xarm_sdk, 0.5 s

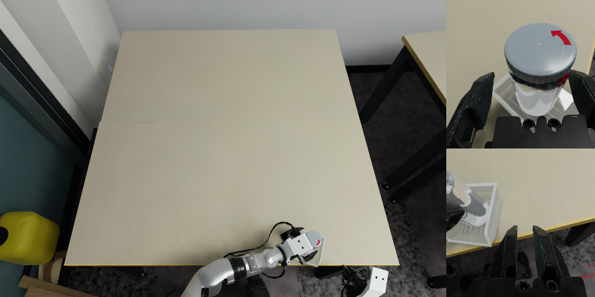R 185 -366 89, 83 -2 -56, -21 -93 -29, 15. L 277 -263 76, 39 -85 -35, -91 -41 -1, 75. Camera 79 6 1070, 49 0 -87, -3 -100 -1
right.set_servo_cartesian([184.9, -365.7, 88.9, -152.6, -51.1, -34.9])
right.set_gripper_position(159)
left.set_servo_cartesian([276.8, -263.3, 75.9, -177.9, -69.3, -67.4])
left.set_gripper_position(780)

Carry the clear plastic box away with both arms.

right.set_servo_cartesian([185.0, -365.5, 89.0, -152.5, -51.1, -34.9])
right.set_gripper_position(153)
left.set_servo_cartesian([252.1, -226.1, 92.4, -182.2, -68.6, -63.0])
left.set_gripper_position(788)
